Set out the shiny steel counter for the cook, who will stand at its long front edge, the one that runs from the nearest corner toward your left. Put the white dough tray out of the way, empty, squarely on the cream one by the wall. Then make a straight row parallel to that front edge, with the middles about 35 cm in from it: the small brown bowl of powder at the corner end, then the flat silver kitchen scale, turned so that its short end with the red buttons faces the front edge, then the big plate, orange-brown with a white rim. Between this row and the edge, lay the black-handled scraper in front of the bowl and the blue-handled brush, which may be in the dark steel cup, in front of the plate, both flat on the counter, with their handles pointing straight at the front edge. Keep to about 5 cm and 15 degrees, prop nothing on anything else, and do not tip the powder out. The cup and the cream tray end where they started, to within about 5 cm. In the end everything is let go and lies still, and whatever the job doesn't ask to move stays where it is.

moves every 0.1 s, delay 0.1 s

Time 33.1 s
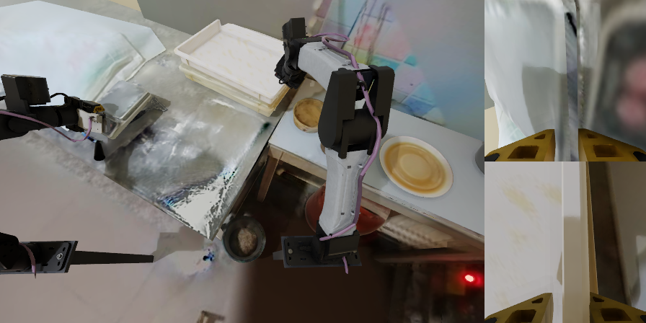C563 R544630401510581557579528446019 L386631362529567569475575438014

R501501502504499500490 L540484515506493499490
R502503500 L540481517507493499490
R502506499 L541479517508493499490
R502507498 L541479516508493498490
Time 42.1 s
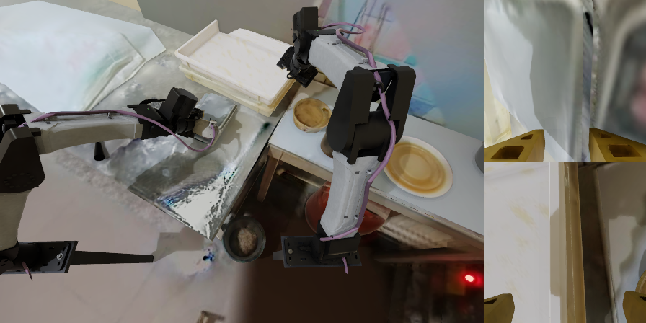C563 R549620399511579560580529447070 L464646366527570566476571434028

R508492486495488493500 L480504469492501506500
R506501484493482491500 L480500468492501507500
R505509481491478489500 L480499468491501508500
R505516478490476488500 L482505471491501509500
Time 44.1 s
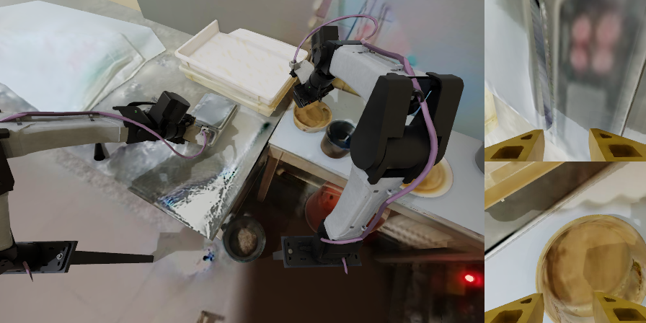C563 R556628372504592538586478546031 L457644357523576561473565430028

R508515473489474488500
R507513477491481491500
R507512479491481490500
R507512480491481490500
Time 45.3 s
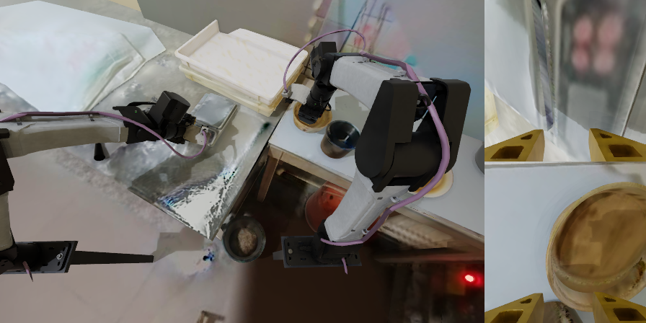C563 R559634362510595528548470583031 L457644358523575561473566430028

R501508487494494497500
R501507489494496498500
R501507489495497499500
R501506490495498499500
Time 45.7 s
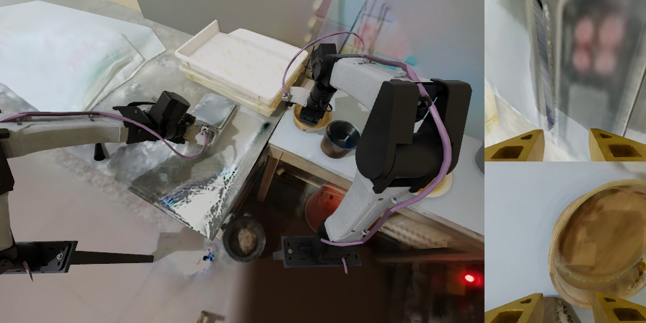C563 R560634361511595527543470585031 L457644358523575562473566430028

R500506490495498500500
R500505492496499500500
R500505493496499500500
R500504495
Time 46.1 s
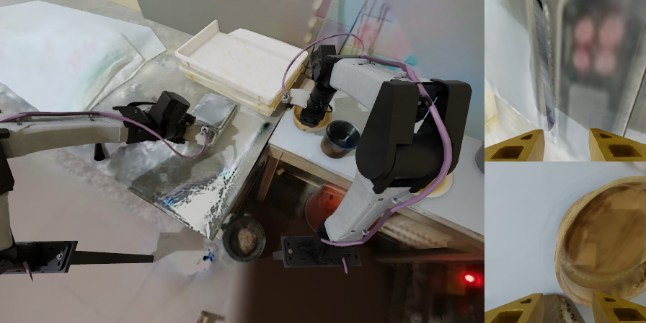C563 R560635359512596525541472587031 L457644358523575562473566430028

R500502498
hold
hold
hold
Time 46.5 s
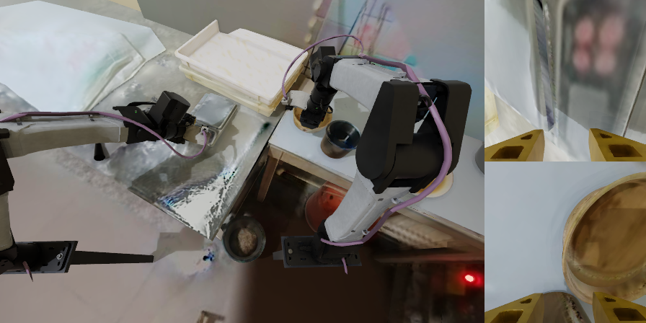C563 R560635358512597523541474588031 L457644358523575562473566430028

R500501502
R500501502
R500501502
R500501502
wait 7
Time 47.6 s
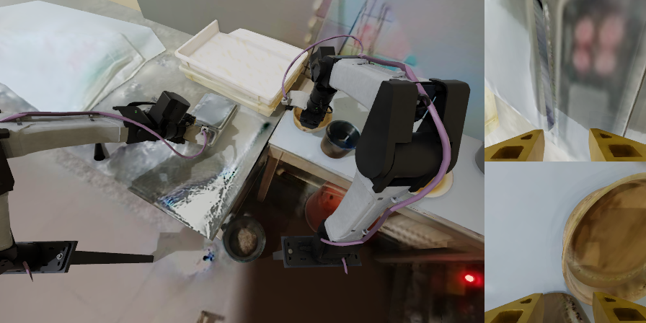C563 R560635358512597523541474588031 L457644358523575562473566430028

hold
R501511503 L500494500
R502521506 L500487500
R502520505 L500487500
R502523503 L500481500
R503521501 L501475501
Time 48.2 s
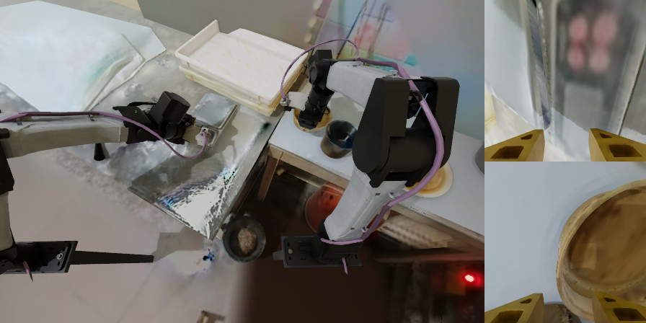C563 R560639360512597523541474587031 L457645357522576561472565429028

R504521501 L502472502
R504521500 L504472503
R504519499 L504476503
R504517499 L503480503
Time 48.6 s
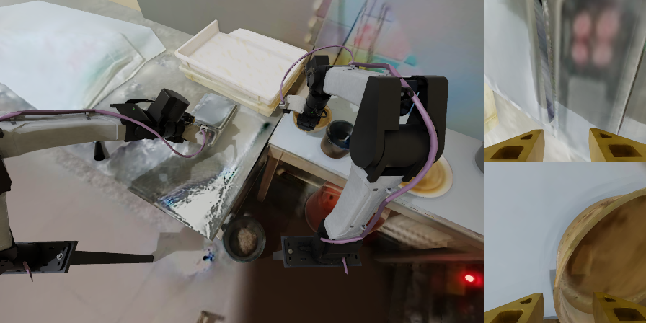C563 R560644362512596524541473587031 L457642357522577560472564429028

R504514498 L502483502
R504514497 L503483502
R504514496 L503482502
R504516496 L503483503
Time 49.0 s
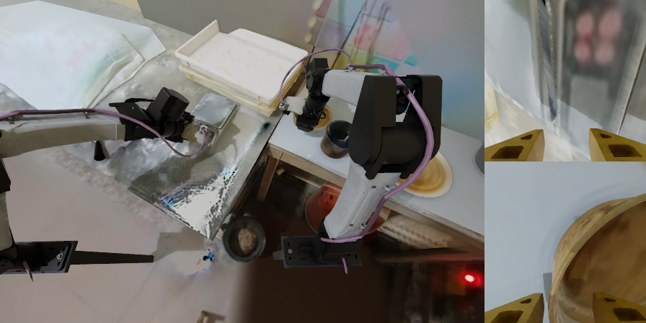C563 R561646363512596525541473587031 L457641357522577560472564429028

R503514495 L502487502
R503511494 L501494501
R503508494
R503507494 L499505499
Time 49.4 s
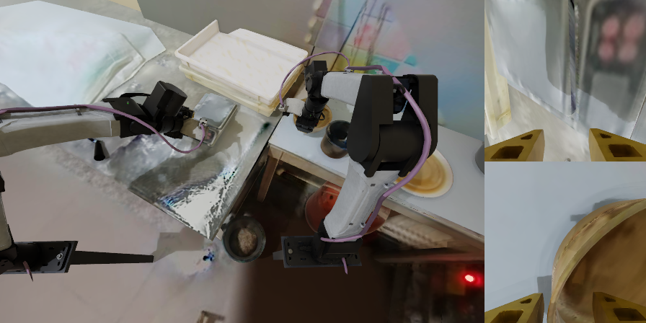C563 R561648363512596525541473587031 L458636358524575562473566430028

R503507493 L499505500
R502506494 L500504500
R501504497 L500504500
R500501500 L500504500
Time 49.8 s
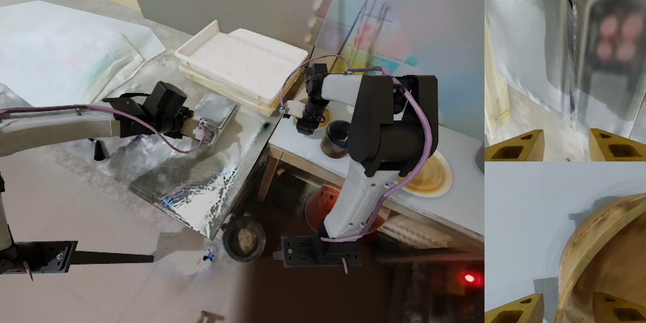C563 R562650362512597523541474588031 L457636358524575562473566430028

L500504500
L500504500
L500504500
L500504500
L500504500
L500504500
L500503500
L500503500
L500503500
L500503500
L500503500
L500503500
L500503500
L500503500
L500503500
L500502500
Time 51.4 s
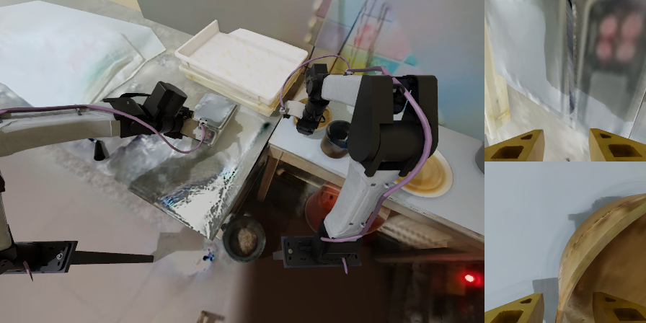C563 R562650362512597523541474588031 L457637357524575562473566430028

hold
hold
hold
R500500499500500500469
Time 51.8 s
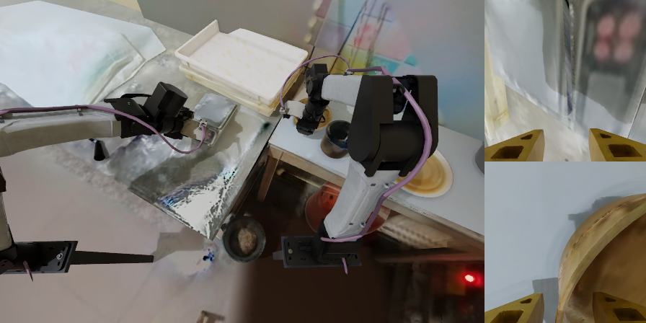C563 R562650362512597523541474588031 L457637357523575561473566430028

R500500499500500500469
R500500499500500500488
hold
hold
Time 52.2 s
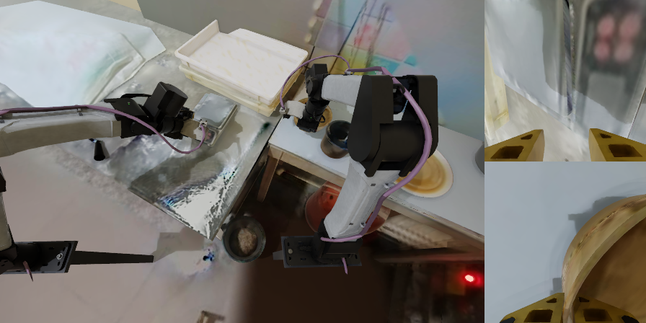C563 R562650362512597523541474588004 L457637357523575561473566430028

hold
R500489499
R500477499
R500466499
R500454501
R500445503503500500498
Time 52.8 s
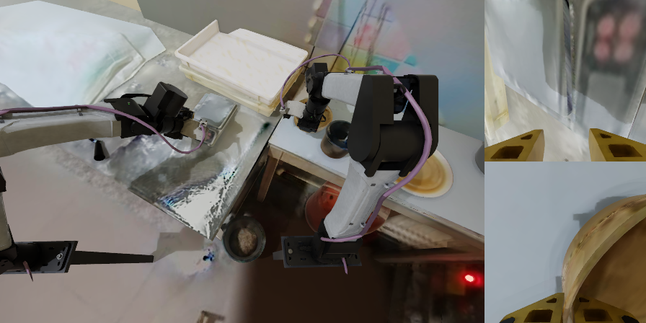C563 R561649360511597519541478589004 L457637357523575561473566430028

R500437507506500500498
R501433509508500499498
R501433508508501499498
R501436506507501499498
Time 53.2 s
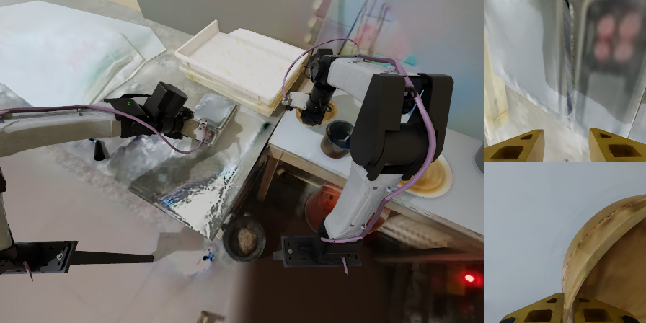C563 R561638360511598518541479589004 L457637357523575561473566430028

R501438504506501499498
R501441502506500499498
R501443502506500499498
R501454501506500499498
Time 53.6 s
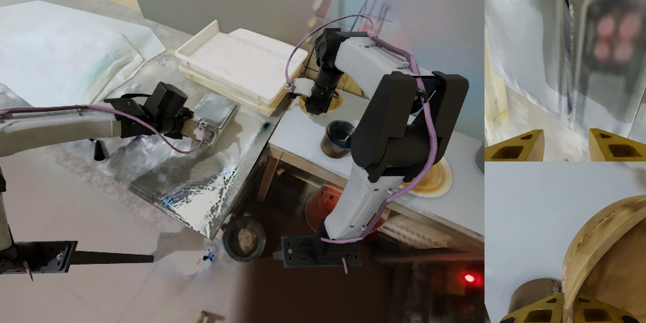C563 R561626361511598518541479589004 L457637357523575561473566430028

R501464501506501499498
R501472501506501499498
R501474503507500499498
R501474506508500499498
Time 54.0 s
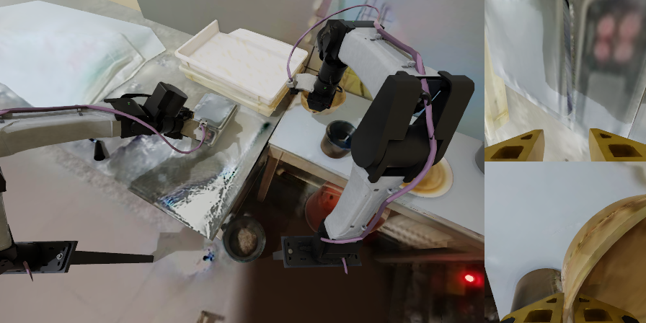C563 R561623360511598516541481589004 L457637357523575561473566430028

R501473507509500499498
R501475507508500499498
R501480506507500499498
R501491504504500499498
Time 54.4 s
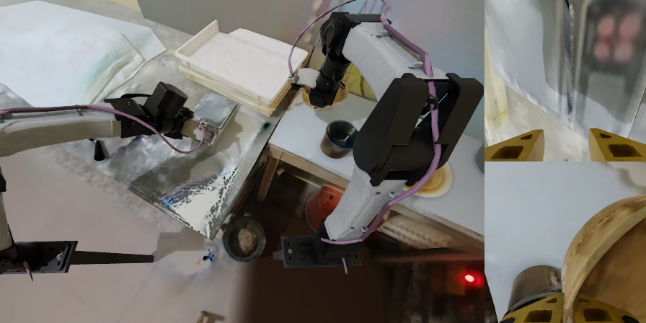C563 R561617361511597522541476588004 L457637357523575561473566430028

R500501501
R500505501
R500505501
R500505501
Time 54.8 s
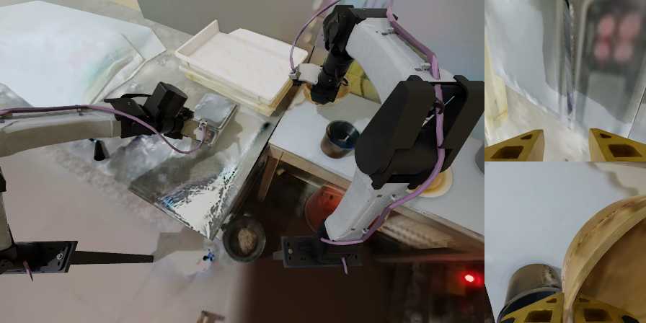C563 R561615361511596524541474587004 L457637357523575561473566430028

R500505501
R500505500
R500505500
R500505499
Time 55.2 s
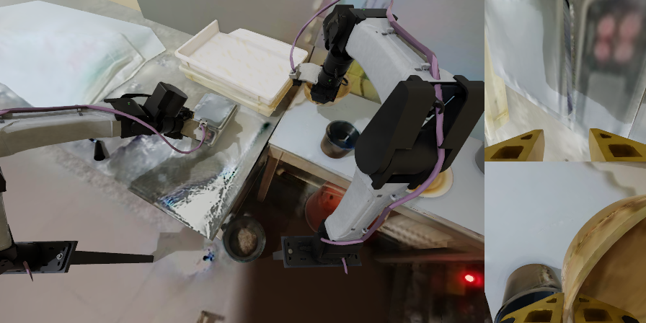C563 R562615362512596525541473587004 L457637357523575562473566430028

R500504499
R500504499
R500503500
R500502500
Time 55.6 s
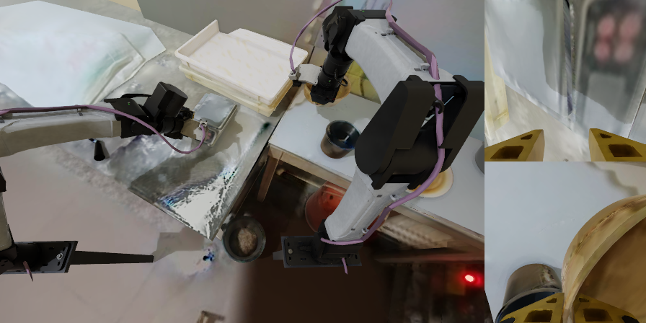C563 R562615362512596524541473587004 L457637357523575562473566430028

R500502500
R500502500
R500502500
hold
R497502493499497500498
R495502486499494500498
R490500473499488500498 L490501502497496499500
R486491464502483501498 L481501504494492498500
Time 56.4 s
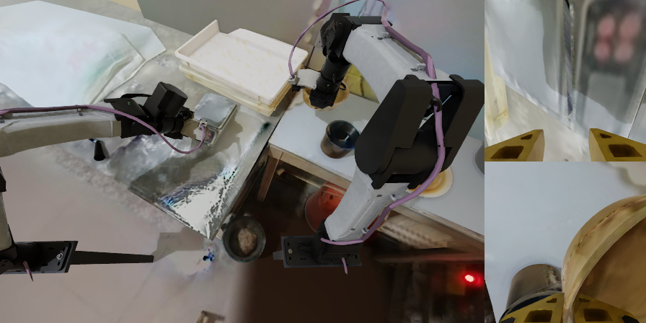C563 R562620359512597520539477589004 L457637357523575562473566430028

R480481462505479502498 L469502507490487496500
R475478465507477502498 L458502509487482495500
R472483470506476502498 L449500511485479494500
R470489471504476502498 L446497510484478493500
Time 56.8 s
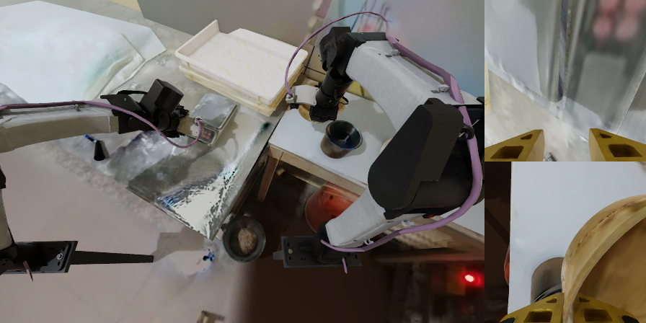C563 R557618346508597522522477595004 L451640360519580557484560422028

R477492481503482502498 L462492504488484494500
R475492483503482503498 L464488502489484494524
R471491482503481503498 L464484502489484493524
R464492480503478503498 L458482504487481492512
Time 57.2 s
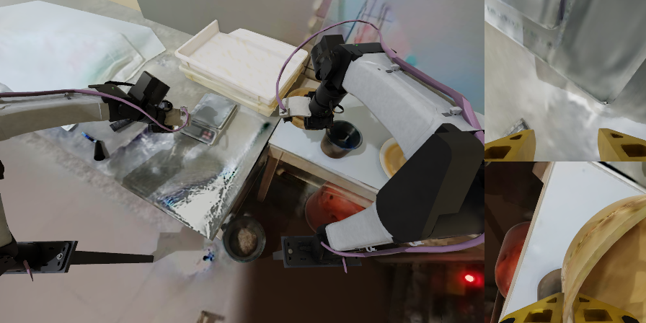C563 R550618339504597523504477597004 L437643363512586549502549413046

R461491481503476503498 L453481508487479491500
R462497487503477503498 L449482509486477491500
R463504491502479503498 L451484505485478491500
R464513495502481503498 L454486502485479492500
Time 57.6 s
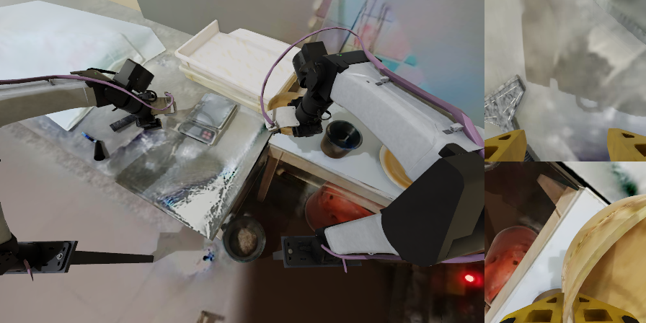C563 R540619334499597524482477595004 L424642368509591540524537410052

R465518499502483504498 L455490500484479492500
R466523503502484504498 L454495499483479492500
R466526506501485504498 L452500498481479493500
R474518505502489504498 L465506494484485495500
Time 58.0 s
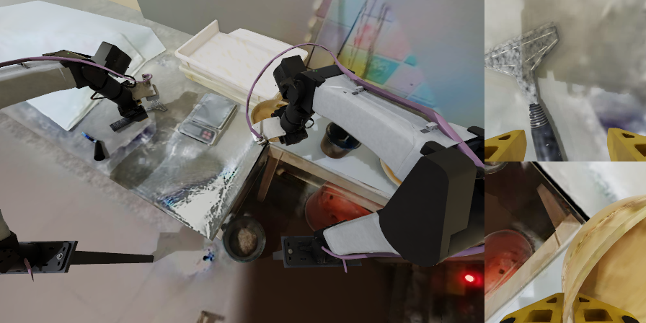C563 R530626333495597523466477591004 L410637372510594533547525415052

R473517505502489504498 L467511492482486496500
R471518505502488504498 L466512490481485495500
R466524505501486503498 L468509493482486495500
R466527504501485503498 L469507492484487495500
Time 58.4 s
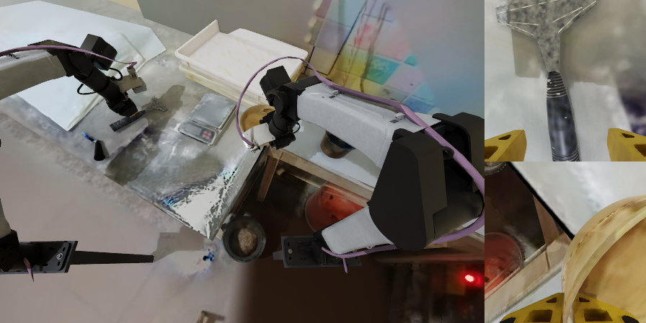C563 R523633335492597523456476587004 L400638375511597524561512421052

R474519502501488504498 L477506489487491497500
R479515503501491504498 L488506486489495498500
R482512503501493504498 L496506486491498499500
R483511502501494504498 L498505488493499500500
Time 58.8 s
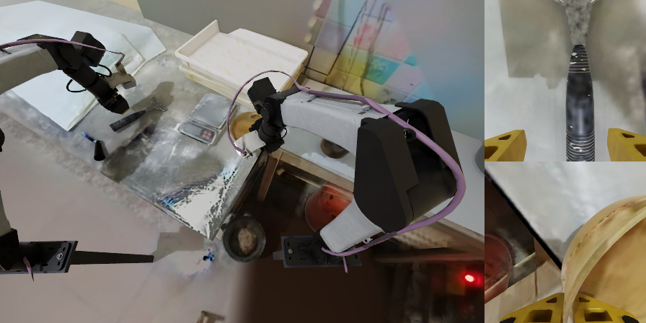C563 R517640336490597522448476582004 L393638376512598518569505427052

R487513499500495503498 L498505490494499500500
R490511498500496503498 L498505490495500500500
R492510498500497503498 L498504492496500500500
R492509498499498503498 L498503495497500500500
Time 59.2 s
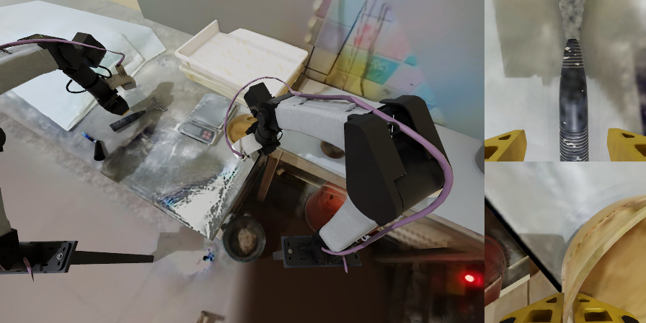C563 R515645336489597522445475580004 L393639374512598515569502428052

R493509498499498503498 L499503496
R493509498499498503498 L499503498
R493509497499498503498 L500501499
R493507497499498503498
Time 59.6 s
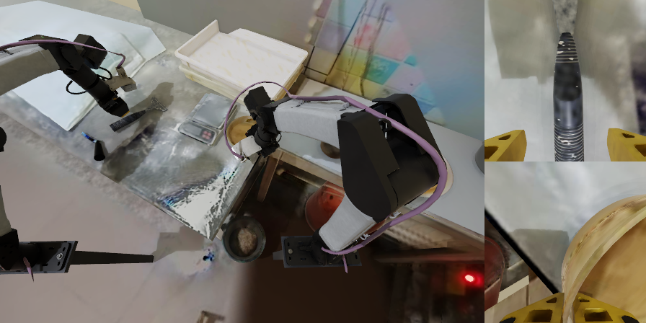C563 R515648337489597522445475580004 L393639373512599512569501428052

R493504497499498503498
R494503496499498503498
R495503495498498502498
R495503494498498502498
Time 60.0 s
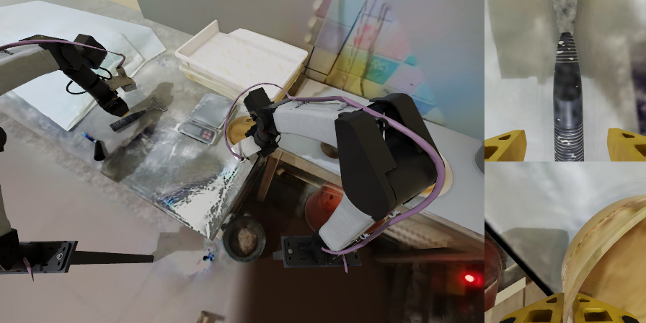C563 R515648337488596524445474579004 L393639373512599512569501428052

R495502494498498502498
R496502494498498502498
R497502494498498501498
R498502495
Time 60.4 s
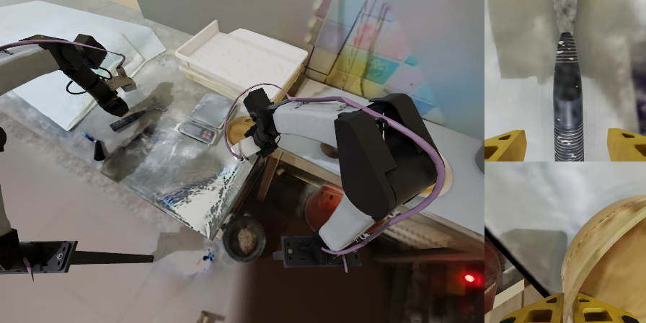C563 R514648337486596523445473579004 L393639373512599512569501428052

R499502495
R500501496
R501501497
R501501497
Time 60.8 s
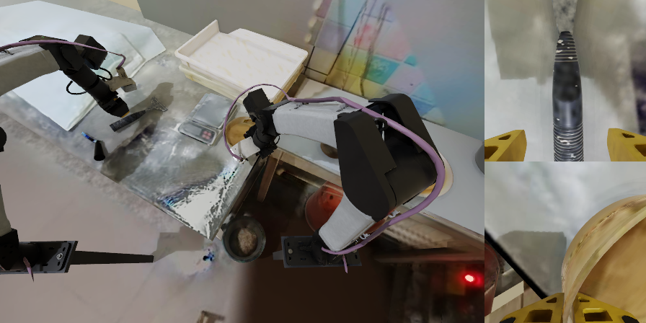C563 R513649337485596523445473579004 L393640373512599512569501428052

R501501497
R502501497
R502501498
R501501498
R501501498
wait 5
R501501499499500500538 L501510501
R501501499499500500538 L501520501
R501500500500501500524 L501527502
R500498504 L502527504
R501489503 L502524507
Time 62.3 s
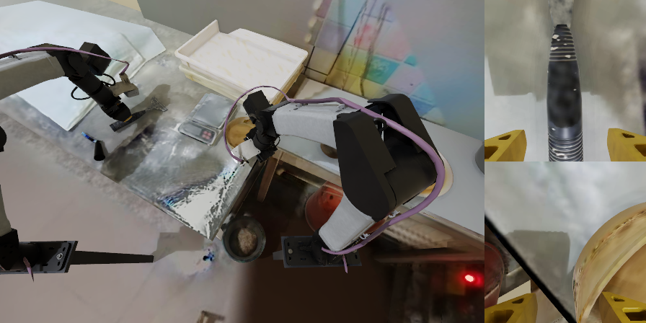C563 R514650335486597520443476579040 L393645372511599511569500428052

R502480502 L502524507
R503471500 L502524505
R504463500503501501500 L501525504
R502467504504501502500 L501521502
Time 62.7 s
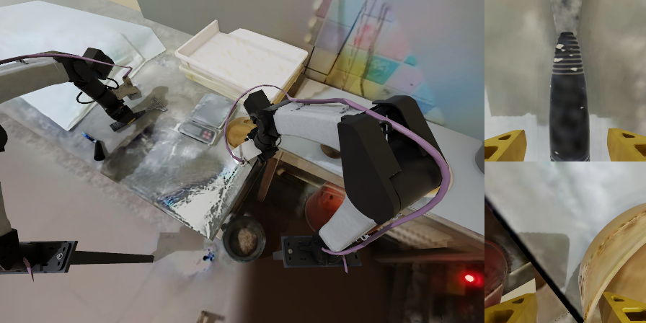C563 R514647333486597519443477579040 L393650373512598513569501428052

R501469504504501502500 L500516501
R502473503 L500512501
R502473503 L500510500
R501474505503501502500 L500511499
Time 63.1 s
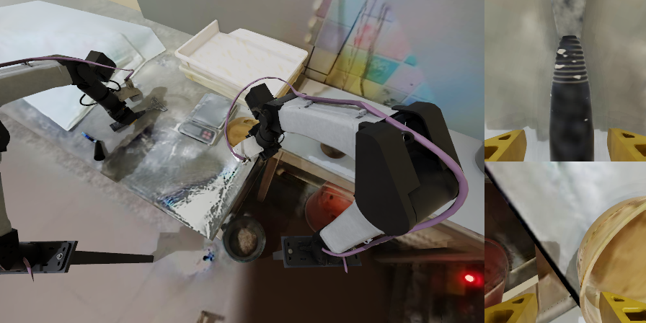C563 R515641332486597519443477579040 L394652374512598514569502428052

R501476506504501502500 L500511499
R501478506503501502500 L500510499
R501478505504501502500 L500507499
R500476506504501502500
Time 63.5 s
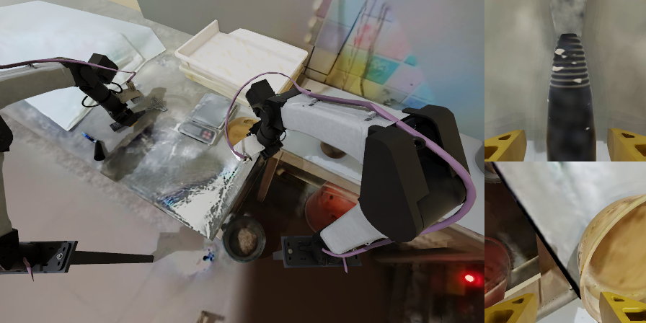C563 R516638331487597518443477579040 L393654374512599512569501428052

R500475506504501502500 L500498501
R499477507504501502500 L500498501
R499481507504501502500 L500498501
R500484507504501502500 L500498501
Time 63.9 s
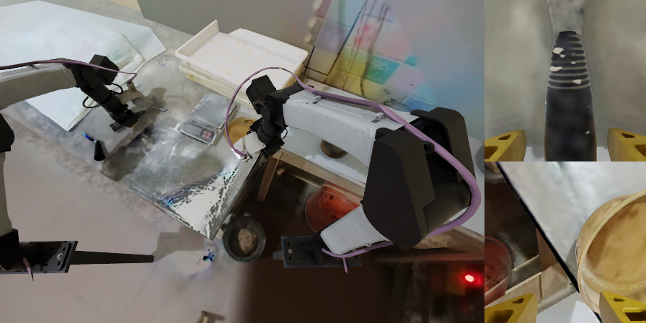C563 R516635330487597518443478579040 L393655373512599512569501428052

R500485507505501502500 L500498501
R499485508505501502500 L500498501
R499486508505501502500 L500498501
R499491507503501501500 L500498501
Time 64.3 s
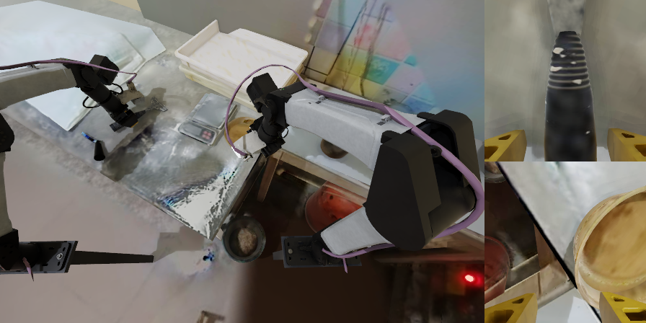C563 R516633331486597520443475579040 L393655373512599512569500428052

R501497503 L500498501
R502501501 L500498501
R502502501 L500498501
R502502501 L500498501
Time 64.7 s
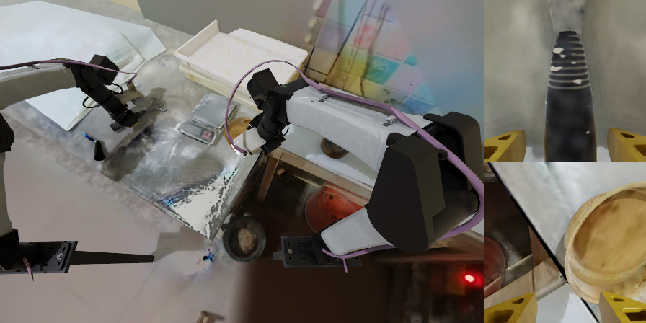C563 R515631332485596522444474578040 L393655373512599512569500428052

R502502500 L500498501
R501502500 L500498501
L500498501
L500498500
L500498501
L500498501
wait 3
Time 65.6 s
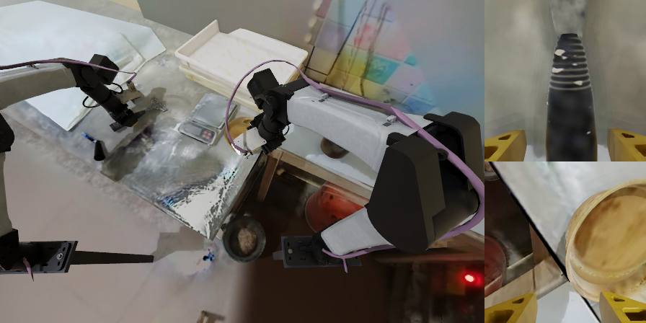C563 R516631332485597522444474579040 L393655374512599512569501428052

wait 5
L500499499500500500460
L500500499500500500460
L500500499500500500467
L500499500500500500475
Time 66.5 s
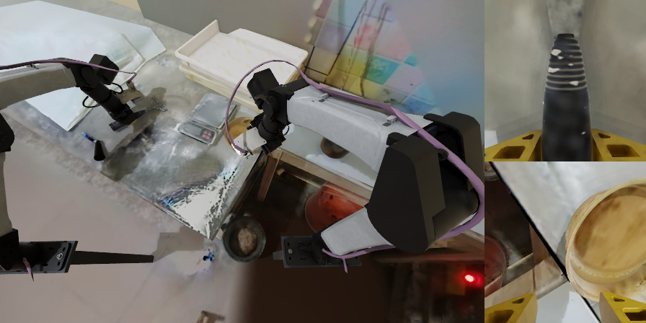C563 R516631332485597522444474579040 L393655374512599512569501428027

L500499500500500500474
L500500500500500500474
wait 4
R512501496502504501500 L500487500
R525502493505508501500 L500474499
R537501490508513501500 L500464500
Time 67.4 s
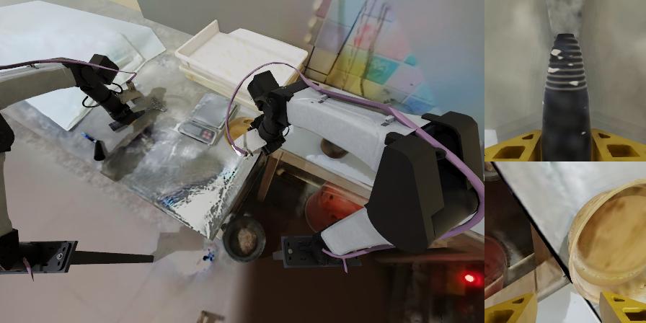C563 R517633331486597521445475580040 L393654373511599511569500428027

R541493493512515502500 L501459501
R536489498514514502500 L500460500
R536491499514514502500 L505467490
R538493498513515502500 L510472481501498500490
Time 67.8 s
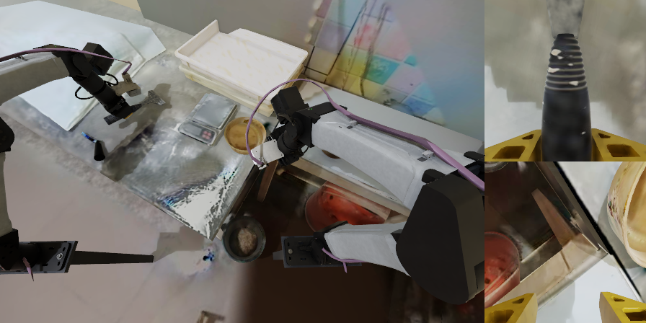C563 R531635325490595529457470585040 L394646374511599511569500428027

R537494498512514502500 L514475476
R536494498513514501500 L521480470501498499490
R535494498513513501500 L524485468502497499490
R537494496513513501500 L526490466502496499490
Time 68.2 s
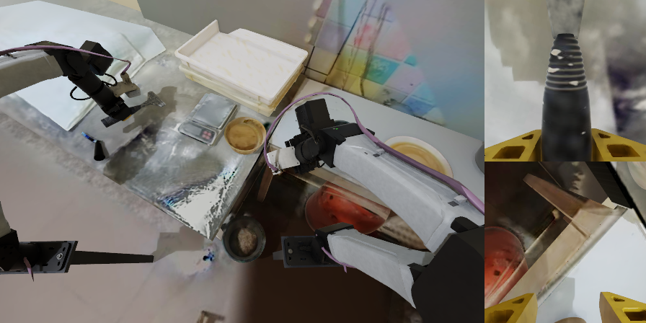C563 R543636322495592539471462588040 L398641366511599509570499429027

R538494497513513501488 L527492468504495499490
R538494497513513500488 L529491471505495498490
R537495497513511500494 L529490472506494498490
R536494496513511500500 L529490474505494498490
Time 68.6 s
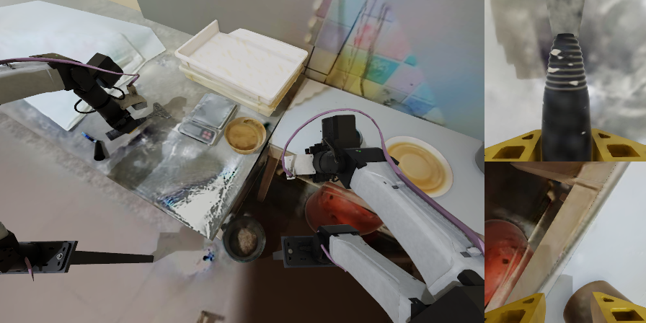C563 R557637318502588547487453587029 L406641352509599508572499430027

R535494497513510500500 L530491474505493498490
R534493497513509500500 L530492473505493498490
R534494497513508500500 L530493472504493498490
R534494497513508500500 L530493472504493498490
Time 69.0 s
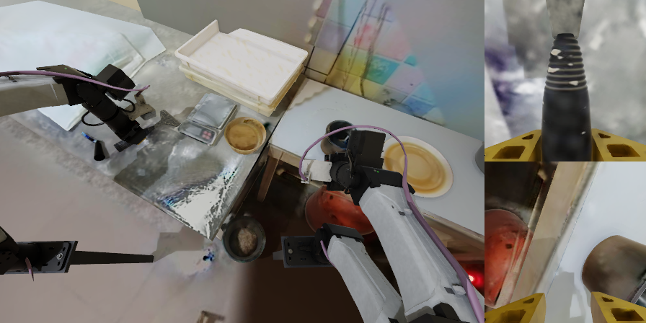C563 R570638313511584554502446584029 L416640341510599509574499433027

R534494498513507500500 L530492473504493498490
R534493499513507499500 L530493473504493498490
R535492499514507498500 L531493474504493498490
R535491500515506498500 L531493474504492498490
